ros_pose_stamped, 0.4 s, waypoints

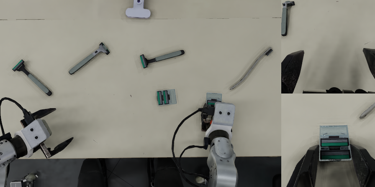R 275 -233 13, 78 -9 -62, -11 -99 0, 43. L 228 176 69, 45 -69 -57, -86 -50 -8, 82. Camera 159 -31 852, 19 0 -98, -2 -100 0
right_pose: {position: {x: 0.2752, y: -0.2330, z: 0.0130}, orientation: {x: 0.900, y: -0.048, z: 0.432, w: 0.025}}
right_gripper: {position: 0.0425}
left_pose: {position: {x: 0.2285, y: 0.1762, z: 0.0692}, orientation: {x: 0.758, y: -0.459, z: 0.418, w: 0.202}}
left_gripper: {position: 0.0822}

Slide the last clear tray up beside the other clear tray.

right_pose: {position: {x: 0.2903, y: -0.1773, z: 0.0110}, orientation: {x: 0.903, y: -0.007, z: 0.429, w: 0.003}}
right_gripper: {position: 0.0359}
left_pose: {position: {x: 0.2285, y: 0.1761, z: 0.0693}, orientation: {x: 0.758, y: -0.459, z: 0.418, w: 0.202}}
